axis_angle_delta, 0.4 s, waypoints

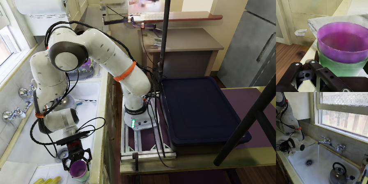R 269 318 52, -36 88 -31, 93 37 -3, 71. Camera 4 626 862, -4 -74 -67, -100 5 0

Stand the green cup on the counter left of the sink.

position: 0.7 0.4 -0.3; rotation: 0.42 -0.63 -0.65 2.3; gripper: 3.1
